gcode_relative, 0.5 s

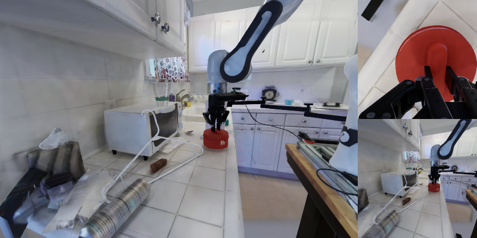R 471 -95 91, -2 -1 -100, 78 62 -2, 25. Camera 420 592 309, 32 -92 -24, -95 -32 -2

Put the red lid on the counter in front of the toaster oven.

G91 G1 X0.0 Y-0.5 Z-7.6 A0.0 B0.2 C0.1 S44.3
